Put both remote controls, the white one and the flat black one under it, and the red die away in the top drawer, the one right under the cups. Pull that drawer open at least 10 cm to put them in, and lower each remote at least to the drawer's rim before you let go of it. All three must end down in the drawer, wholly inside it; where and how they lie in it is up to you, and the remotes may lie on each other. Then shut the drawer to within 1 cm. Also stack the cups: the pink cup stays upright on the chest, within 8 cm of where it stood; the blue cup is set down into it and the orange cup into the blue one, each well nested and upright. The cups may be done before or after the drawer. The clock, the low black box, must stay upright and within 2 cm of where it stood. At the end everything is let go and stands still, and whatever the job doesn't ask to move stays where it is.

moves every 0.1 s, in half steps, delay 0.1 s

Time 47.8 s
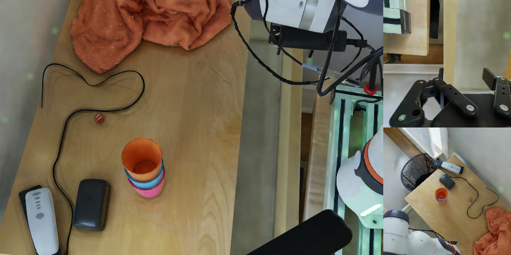C563 R560735419500600500400500510072e558578350

R338504496489464504500e478512507
R308502485487456502500e475516510
R287500469486450501500e471518512
R273494449484446500500e468520515
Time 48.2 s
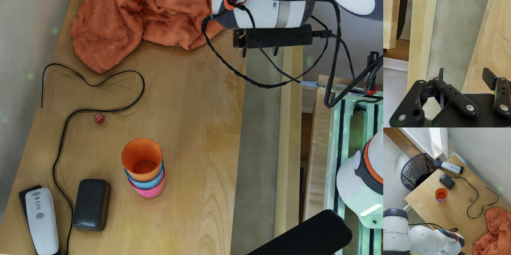C563 R540734418499600497400499493072e556579350

R268488431486444498500e467522516
R266480414488444495500e467524516
R273470401491444495500e466524518
R284462392494446495500e466524518
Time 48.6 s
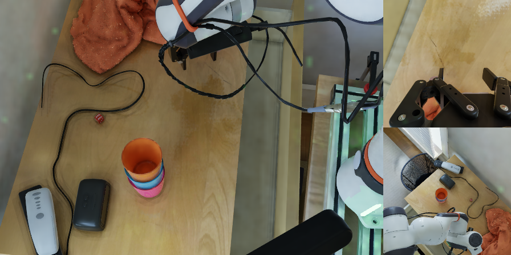C563 R499729407500600493408497460072e554580350

R300454388498450496500e466526518
R319450391501454496500e467526519
R339448398504462496500e469526520
R358450410504468498500e469526520
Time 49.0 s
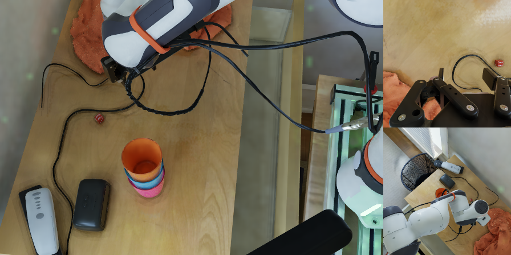C563 R467717390501600496423498437072e553581350

R383458424504474498500e470524522
R411472440501482499500e470524522
R442494457498488496500e473522522
R469514472494494495500e473522522
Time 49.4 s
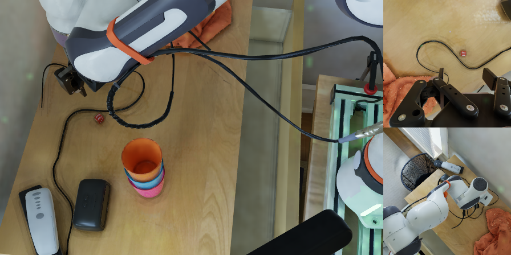C563 R450705380498600502431500427072e552581350

R486528482493496493500
R496536486493498493500
R499536483493498493500
R499534480493498493500
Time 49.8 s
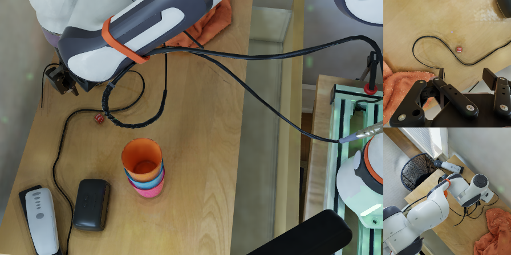C563 R447703379497600504433501426072e551582351

R497532479493498493500
R497528482493498493500
R496520489494500495500
R497508495
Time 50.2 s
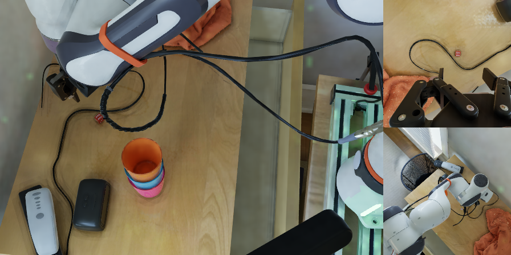C563 R447706377499600502433500426072e550583352

R499500499
R501496499
R503494497
R503496497
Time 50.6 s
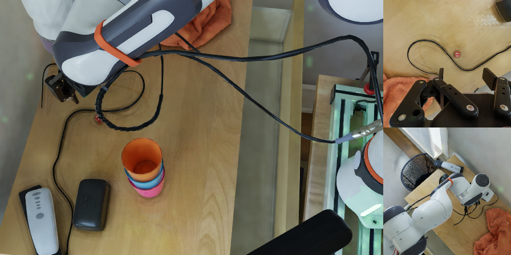C563 R446708377500600500433500426072e548585353

R503496497
R504496498
R504496498
R504496498
R504496498
R504496498
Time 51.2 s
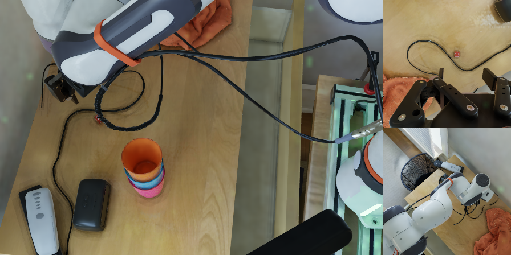C563 R446708377500600500433500426072e548585353

R504520498501500501490
R504544496501500501490
R504578496501502501479
R500604494501504501487
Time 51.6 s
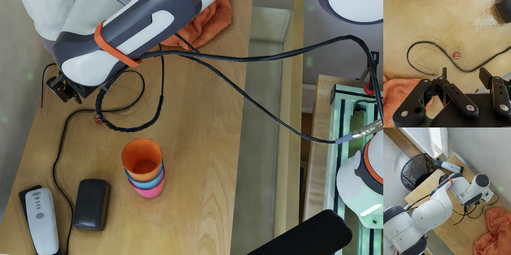C563 R447709376501600499433500426061e547585354

R494624495503506503475
R491630498503506503485
R489620501506504502481
R489606504506504502489
